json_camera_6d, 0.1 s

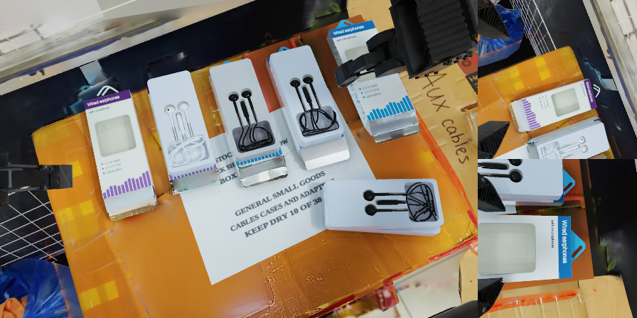R 217 -143 742, -9 7 99, 96 -25 10, 80. L -259 21 538, -1 1 100, 100 -2 1, 99. Camera 698, 0 -35 -94
{"right": {"position": [0.217, -0.143, 0.742], "rotation": [-0.256, -0.966, 0.044, 0.963, -0.251, 0.103], "gripper": 0.080}, "left": {"position": [-0.259, 0.021, 0.538], "rotation": [-0.017, -1.000, 0.014, 1.000, -0.017, 0.012], "gripper": 0.099}}

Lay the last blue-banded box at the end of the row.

{"right": {"position": [0.218, -0.142, 0.744], "rotation": [-0.258, -0.965, 0.047, 0.962, -0.253, 0.101], "gripper": 0.040}, "left": {"position": [-0.259, 0.021, 0.538], "rotation": [-0.017, -1.000, 0.015, 1.000, -0.017, 0.012], "gripper": 0.099}}
